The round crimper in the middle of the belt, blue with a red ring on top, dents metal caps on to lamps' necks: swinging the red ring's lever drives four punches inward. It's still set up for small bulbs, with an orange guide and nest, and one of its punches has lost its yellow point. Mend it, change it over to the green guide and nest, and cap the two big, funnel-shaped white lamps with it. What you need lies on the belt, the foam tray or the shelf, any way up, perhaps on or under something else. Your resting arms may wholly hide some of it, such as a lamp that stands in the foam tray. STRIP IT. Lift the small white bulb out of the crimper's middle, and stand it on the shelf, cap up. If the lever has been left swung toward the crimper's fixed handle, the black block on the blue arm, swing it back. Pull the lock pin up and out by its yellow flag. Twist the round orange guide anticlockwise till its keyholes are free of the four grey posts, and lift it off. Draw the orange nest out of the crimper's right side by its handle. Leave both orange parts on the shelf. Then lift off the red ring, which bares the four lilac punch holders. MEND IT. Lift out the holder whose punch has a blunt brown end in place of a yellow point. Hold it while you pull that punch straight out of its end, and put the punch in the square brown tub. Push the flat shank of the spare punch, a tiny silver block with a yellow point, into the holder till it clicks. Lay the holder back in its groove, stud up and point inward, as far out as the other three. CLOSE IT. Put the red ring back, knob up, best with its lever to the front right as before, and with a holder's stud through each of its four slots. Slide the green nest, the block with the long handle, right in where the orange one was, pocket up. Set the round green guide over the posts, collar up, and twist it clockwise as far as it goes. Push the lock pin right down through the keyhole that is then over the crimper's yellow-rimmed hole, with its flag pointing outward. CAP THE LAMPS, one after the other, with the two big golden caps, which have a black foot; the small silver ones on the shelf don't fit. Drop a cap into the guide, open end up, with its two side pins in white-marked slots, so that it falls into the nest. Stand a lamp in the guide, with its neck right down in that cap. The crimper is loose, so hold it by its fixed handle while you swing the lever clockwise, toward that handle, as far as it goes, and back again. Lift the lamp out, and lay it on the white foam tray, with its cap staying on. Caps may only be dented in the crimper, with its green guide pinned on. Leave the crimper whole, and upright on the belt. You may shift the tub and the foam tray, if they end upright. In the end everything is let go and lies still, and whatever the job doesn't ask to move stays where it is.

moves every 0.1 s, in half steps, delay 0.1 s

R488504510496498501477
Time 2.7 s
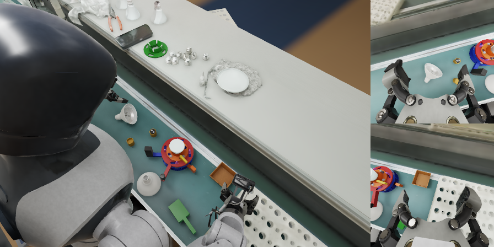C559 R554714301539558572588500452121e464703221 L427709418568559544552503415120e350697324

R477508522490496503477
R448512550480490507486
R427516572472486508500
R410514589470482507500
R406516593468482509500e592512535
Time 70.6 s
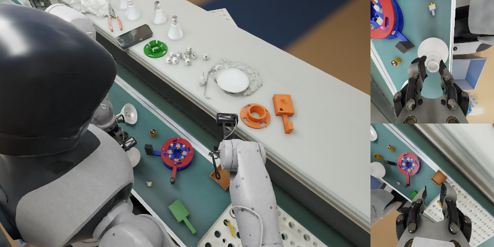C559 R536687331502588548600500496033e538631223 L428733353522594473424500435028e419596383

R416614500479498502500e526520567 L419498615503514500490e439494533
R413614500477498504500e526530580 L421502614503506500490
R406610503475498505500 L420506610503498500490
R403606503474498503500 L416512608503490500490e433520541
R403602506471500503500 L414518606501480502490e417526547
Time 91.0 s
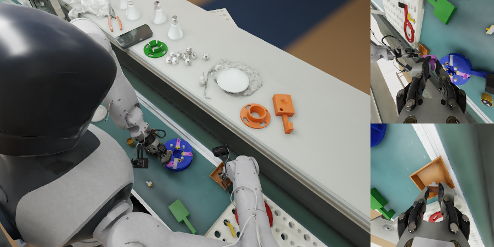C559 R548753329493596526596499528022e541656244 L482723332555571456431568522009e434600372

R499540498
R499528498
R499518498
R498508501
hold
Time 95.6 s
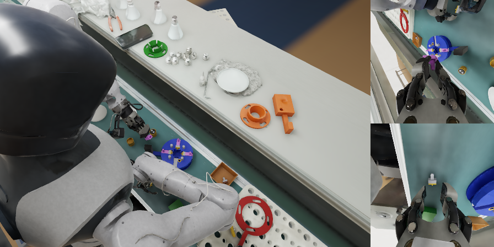C559 R458762322493600506555499583036e526676279 L457715360555571456431568522009e409591386

R499526498
R498512501500500500464
R497504497498500501464
R497500497498500501478
R499500498500500500480
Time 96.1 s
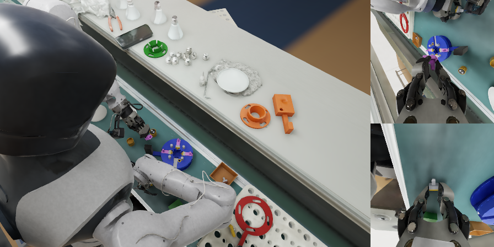C559 R458767322493600505555500583021e525677280 L457715360555571456431568522009e409591386

R499502498500500500480
R499502498500500500481
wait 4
R499484498 L500496497495498504491
R499468498 L502494496488496508491
R502446506507498502490 L506486492475492513491
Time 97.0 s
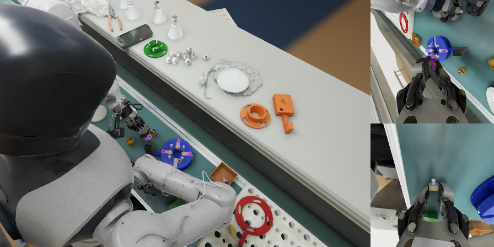C559 R457765321493600505555500583021e526676280 L457715360554571454429567520009e408591387

R508436512511496504490 L508480488463488518491
R518436521528490508490 L510478487459486519491
R523438530542486512490 L510478487458486522491
R531442524543484514490 L510478487458486522491
R532444525544484512490 L511478488457486521491e478532527
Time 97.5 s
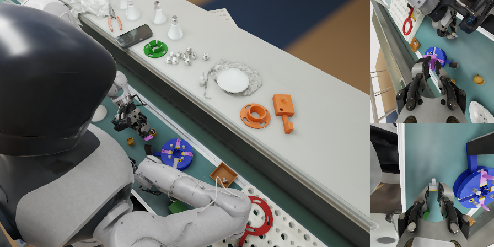C559 R459750327483595527548484586021e534668271 L458709356547562437416554490009e403595391

R535448526544486512490 L508480488458484522491e479536528
R532448523544486512490 L511478488457484521491
R535448523544486512490 L510480484457486521491
R533448524543486514490 L508484485457486523491
R538448526543486514490 L508486485457486523491
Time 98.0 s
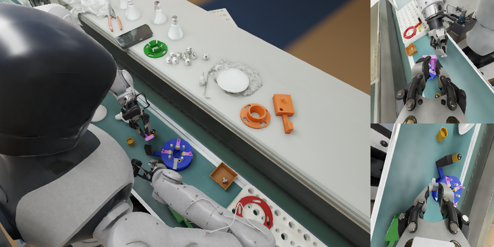C559 R465735335465572560539453579021e541659249 L461703353546544422411525462009e401603396

R539450527544486512490 L511488485458484522491
R540452529544488512490e490496445 L510490481457484523491e497544518
R536452527544486512490e492504462 L509492479457486523491e496548519
R534454528544486512490 L512496480456486522491
R533454530544486512490 L513500478457484523491
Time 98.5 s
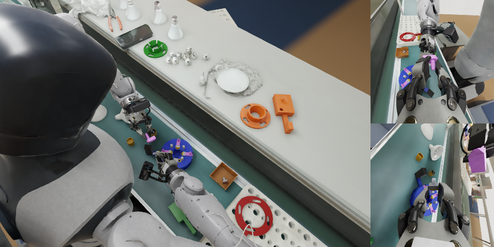C559 R472720343446536576536428559021e540657236 L463699348550522416416488447009e401613400

R529456528542486512490 L510504478460486524491
R525458526540486510490 L510504478461488519491
R519466523532490507490 L509506482469490516491e499542508
R515476518524492506490 L504504483475492513491e495534507
R508482512515494506490 L505502490484494509491
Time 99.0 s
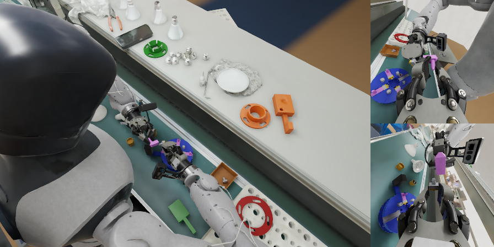C559 R478708349435502576538414535021e540660240 L466699344557504418427456448009e404623402

R505490509510496502490 L504502492490496506491
R501494504507498502490e496512501 L502500496
Re496510495 L499500496
hold
hold
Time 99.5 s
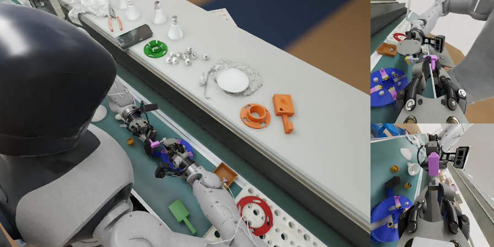C559 R479706350433495574539413530021e539662241 L467699343559501419430450449009e404625402

hold
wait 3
R499498496497498497490
R496496493496498495490
R495490494498500494490
R495492494
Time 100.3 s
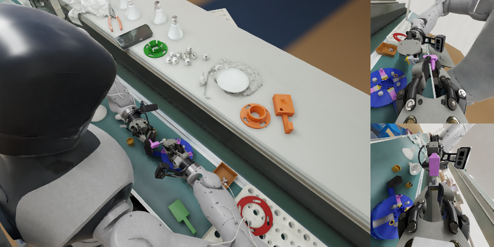C559 R478706349433499574537413532021e539661240 L467699343559500419430450449009e404625402

R495492494497500497490
R492494494
R492490494
R492492494
R493492495
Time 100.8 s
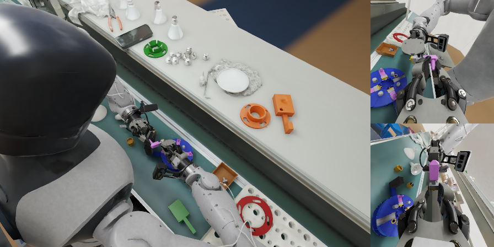C559 R477705348433501574535413533021e539660238 L467699343559500419430450449009e404625402

R490492495
R490492495
R490494495
R492494494
R491492492
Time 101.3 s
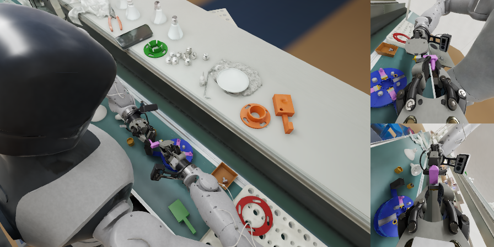C559 R475704347433501574535413533021e539659237 L467699342559500419430450449009e404625402

R488490492
R485488492
R484488490 L501502504
R481486490 L502502506
R479486491 L502502506
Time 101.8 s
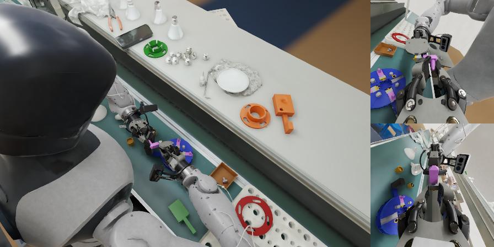C559 R475703346434502575535413533021e539658235 L466699342558500419430450450009e404625402

R478484490504494502490 L504502507
R479486491504494502490 L504502507
R481486493503494503490 L505502509
R481486493503494503490 L505502509
R481486493503494503490 L505502509
R481486493503494503490 L505502509
R481486493503494503490 L505502509
R481486493503496503490 L505502509
R481486493503496503490 L505502509
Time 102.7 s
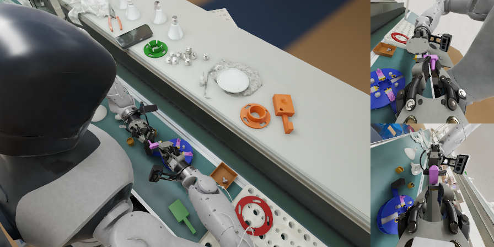C559 R475703345434503575535412533021e539658235 L466699341558500418430449450010e404625402

R500500500500500500490 L505502509
L505502509
L504504507
R496498498 L504502507
R496498498 L504502507
R492494496 L502502506
R489492493 L502502506
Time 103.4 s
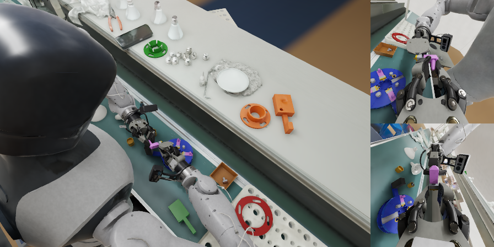C559 R475703345435503576535413533021e539658234 L466699342558500419430450450009e404625402

R485490492500498503490 L502502506
R485490492 L502502506
R482488491 L502502506
R478486490 L502502506
R474484488501496504490 L504502507
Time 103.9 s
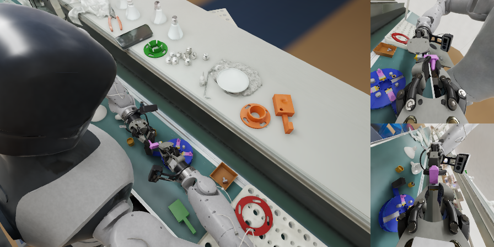C559 R475703345436504577536413534021e539658233 L466699341558500419430450450010e404625402

R473484486501496504490 L504502507
R473484489501494504490 L505502509
R471482488501492504490 L505504509
R468480487501492504490 L505502509
R473482489503494503490 L505502509
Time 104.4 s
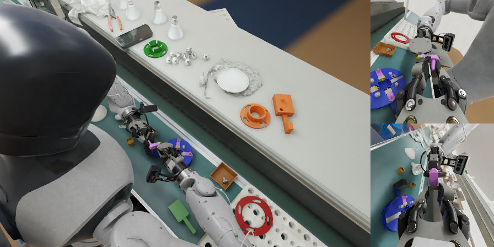C559 R474702344436504577536414535021e539657232 L466699341558500418430449450010e404625402

R473482489504494505490 L505502509
R500500500500500500490 L506502510
L506502510
L505502509
R496498498 L505502509
